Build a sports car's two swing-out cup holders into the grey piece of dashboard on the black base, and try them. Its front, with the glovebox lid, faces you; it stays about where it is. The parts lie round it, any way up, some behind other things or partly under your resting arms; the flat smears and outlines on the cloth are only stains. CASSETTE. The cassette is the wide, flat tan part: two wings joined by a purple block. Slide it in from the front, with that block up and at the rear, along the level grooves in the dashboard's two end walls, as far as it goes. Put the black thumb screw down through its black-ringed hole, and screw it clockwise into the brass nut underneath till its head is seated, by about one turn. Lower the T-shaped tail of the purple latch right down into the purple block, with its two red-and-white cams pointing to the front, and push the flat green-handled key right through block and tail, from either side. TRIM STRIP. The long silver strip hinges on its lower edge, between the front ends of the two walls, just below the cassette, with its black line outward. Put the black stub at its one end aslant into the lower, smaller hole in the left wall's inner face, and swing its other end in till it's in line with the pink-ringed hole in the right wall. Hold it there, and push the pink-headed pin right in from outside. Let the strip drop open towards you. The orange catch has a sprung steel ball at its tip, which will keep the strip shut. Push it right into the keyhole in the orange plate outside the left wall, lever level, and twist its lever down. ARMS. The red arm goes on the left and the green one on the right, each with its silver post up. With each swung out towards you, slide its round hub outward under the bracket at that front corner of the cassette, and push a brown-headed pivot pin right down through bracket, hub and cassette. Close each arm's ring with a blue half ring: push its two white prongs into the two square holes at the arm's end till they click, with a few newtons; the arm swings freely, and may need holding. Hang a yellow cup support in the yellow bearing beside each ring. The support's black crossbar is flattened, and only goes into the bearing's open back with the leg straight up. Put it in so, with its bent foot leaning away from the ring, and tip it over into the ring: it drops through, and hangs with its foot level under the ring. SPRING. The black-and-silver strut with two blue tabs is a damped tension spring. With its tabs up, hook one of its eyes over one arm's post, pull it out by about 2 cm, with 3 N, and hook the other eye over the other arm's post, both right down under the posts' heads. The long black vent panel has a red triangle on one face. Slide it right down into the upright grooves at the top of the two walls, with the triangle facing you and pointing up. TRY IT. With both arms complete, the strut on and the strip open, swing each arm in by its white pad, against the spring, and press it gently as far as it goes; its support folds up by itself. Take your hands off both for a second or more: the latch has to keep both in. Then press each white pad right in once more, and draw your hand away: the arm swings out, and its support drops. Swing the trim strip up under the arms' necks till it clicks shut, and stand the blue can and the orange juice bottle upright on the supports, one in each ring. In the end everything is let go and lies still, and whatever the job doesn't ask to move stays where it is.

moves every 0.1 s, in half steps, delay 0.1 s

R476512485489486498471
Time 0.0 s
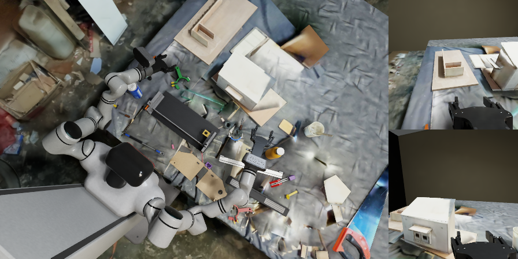C580 R580787299539522589592499460064e501782204 L472793383560559554567500426065e397779308

R453526468481472496471
R473518472486482497481
R471520473486482497500
R451528467481472496500
R471520473485482498500
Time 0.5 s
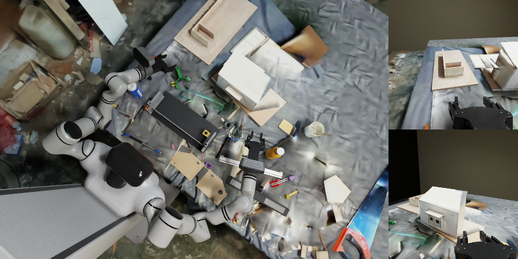C580 R571792293523533592597492478035e505779197 L472793383560559554567500426065e397779308

R471518473485482498500
R452526466481474496500
R469520474486482497500
R471520473485482498500
R454526465481472496500
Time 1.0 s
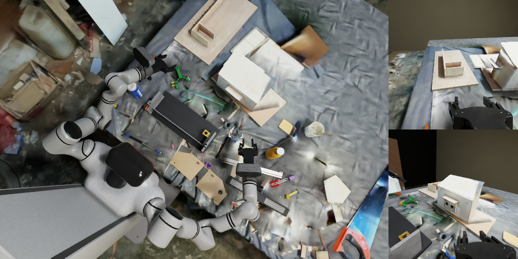C580 R562797286508545589599488498035e510775191 L472793383560559554567500426065e397779308

R469518474486482497500
R469518474485482498500
R451526465481472496500
R469516474486482497500
R470518476486482497500
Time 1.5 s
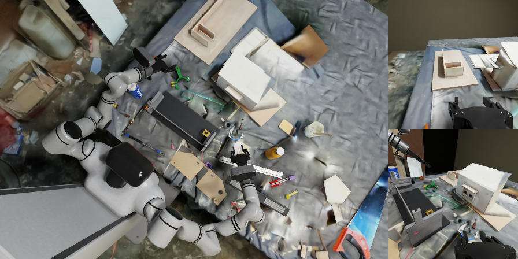C580 R551803279491558581597486520035e515771188 L472793383560559554567500426065e397779308

R454526465480472494500
R468518476486482497500
R470516476486480497500
R454524465481472496500
R470516476486482497500
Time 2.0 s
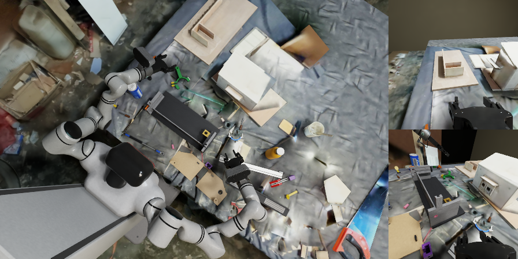C580 R542808272479569569591488540035e518767187 L472793383560559554567500426065e397779308

R470516476486480497500
R456526464480472494500
R469518474485482495500
R474514478488484496500
R469518474486480497500
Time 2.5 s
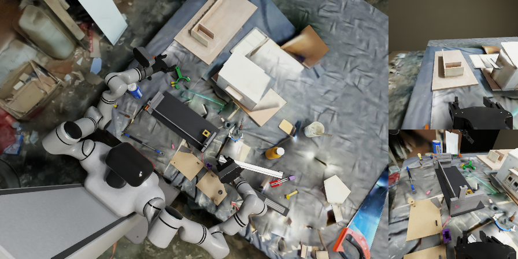C580 R533813266469578554581492558035e521765187 L472793383560559554567500426065e397779308

R469518474486480497500
R483510485491488496500
R487508487493490497500
R486510485492490498500
R484510486492490498500
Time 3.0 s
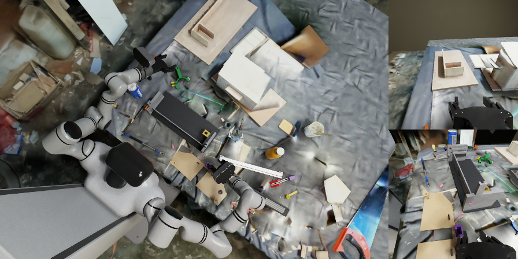C580 R527817261465583543573496568035e523763188 L472793383560559554567500426065e397779308

R488506489493492497500
R491506489494492499500
R491506489494492499500
R489508490494494499500
R489508490494494499500
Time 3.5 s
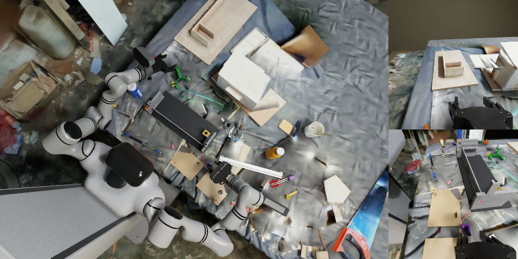C580 R523818258463586536568499573035e524763189 L472793383560559554567500426065e397779308

R494504494496496498500
hold
hold
hold
hold
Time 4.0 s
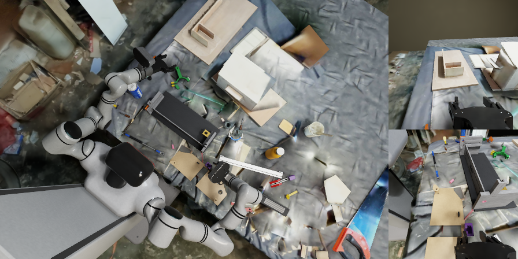C580 R522819258463587533566500575035e524763189 L472793383560559554567500426065e397779308

R494516502
R489528502
R489524502
R492518505
R493518507
R492516505
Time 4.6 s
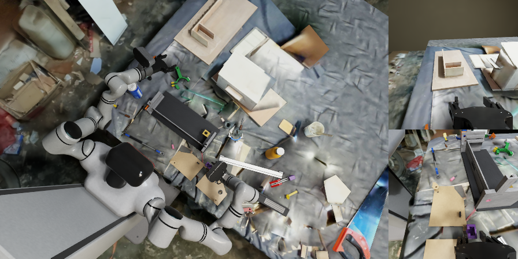C580 R521824258463587533566500575035e522765190 L472793383560559554567500426065e397779308

R497510502
R497510502
R495512503
R493514504
R493514504
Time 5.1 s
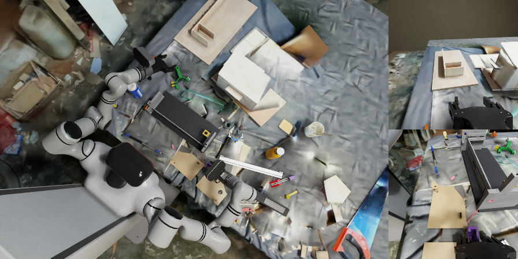C580 R519827259463587533566500575035e521767190 L472793383560559554567500426065e397779308

R497510502498502501465
R498504501498502501465
R500502500501500502478
R500502500501500502479
R500500500500500500479
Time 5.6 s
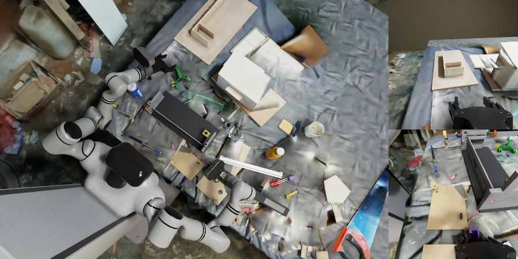C580 R519828260463587533566500575022e520767191 L472793383560559554567500426065e397779308

hold
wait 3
R500480500
R498458501
R468438520
R440430536503496501490
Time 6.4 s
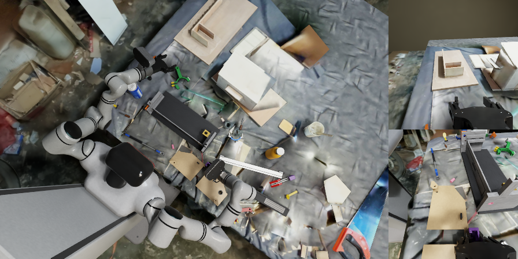C580 R518823260463587532567501574022e522766192 L472793383560559554567500426065e397779308

R424426549503492501490
R426428552503492501490
R436444553503490501490
R449458550503492501490
R454462551
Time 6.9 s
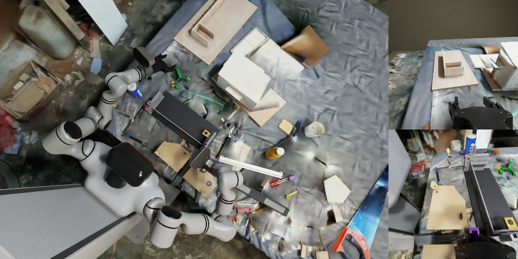C580 R502807272462587531565501576022e526764203 L472793383560559554567500426065e397779308

R459468555
R462472560500494500490
R464474563e511474569
R476482541e507480541
R479484542503496501490
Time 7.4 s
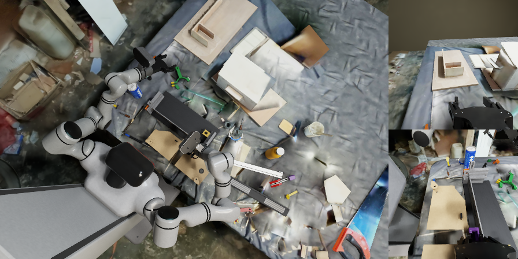C580 R492800286461587530562500578022e529760220 L472793383560559554567500426065e397779308

R472482553
R465478568501496502490
R476484544
R475504539
R469522544
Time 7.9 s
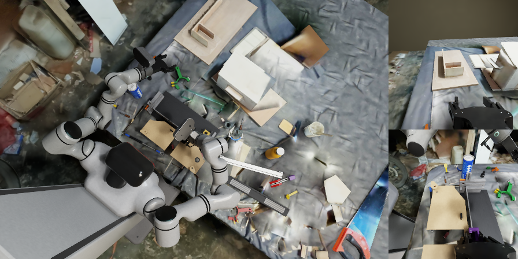C580 R487797297461587530561500579022e527756231 L472793383560559554567500426065e397779308

R469518541501496502490
R477524524
R484530512
R485530507
R488524508
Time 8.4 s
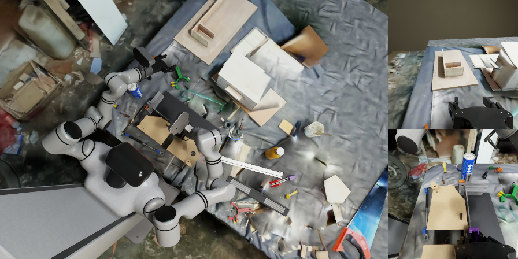C580 R482804304461587529559500580022e524758236 L472793383560559554567500426065e397779308

R490520506
R492516505
R493514504
R493512504
R493512504
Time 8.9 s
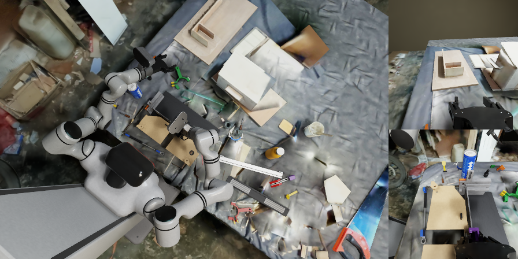C580 R480809305460587529559500580022e522761236 L472793383560559554567500426065e397779308

R493514504
R494508502
R496502500
hold
hold
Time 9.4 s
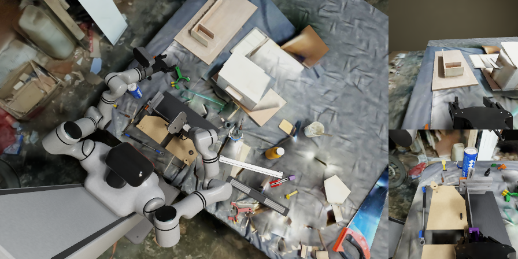C580 R479811306460587529559500580022e521762236 L472793383560559554567500426065e397779308

hold
R508498512
R517498523
R522498526
R522496524
R521496525
R517498523
